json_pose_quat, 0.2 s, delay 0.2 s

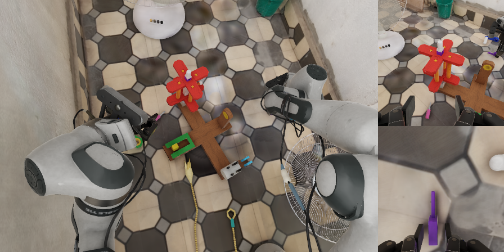R 588 -421 16, 0 -1 -100, 26 -97 1, 34. L 564 133 349, 50 -56 -66, -75 -67 0, 60. Camera 308 115 1003, 27 -14 -95, -21 -97 8
{"right": {"position": [0.588, -0.421, 0.016], "rotation": [0.003, 0.991, 0.132, -0.001], "gripper": 0.034}, "left": {"position": [0.564, 0.133, 0.349], "rotation": [0.169, 0.832, -0.372, 0.376], "gripper": 0.060}}

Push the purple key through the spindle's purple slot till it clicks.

{"right": {"position": [0.589, -0.421, 0.017], "rotation": [0.003, 0.992, 0.129, 0.000], "gripper": 0.000}, "left": {"rotation": [0.169, 0.832, -0.372, 0.375]}}
